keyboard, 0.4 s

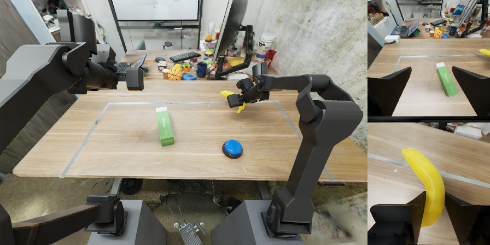R 293 464 584, -9 81 58, 97 -7 24, 30. L -210 249 418, 4 62 79, 100 -2 -3, 86. Camera 545, -1 73 69, 100 1 0

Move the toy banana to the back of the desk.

R> a92 f14 w59 i2 q2 x30
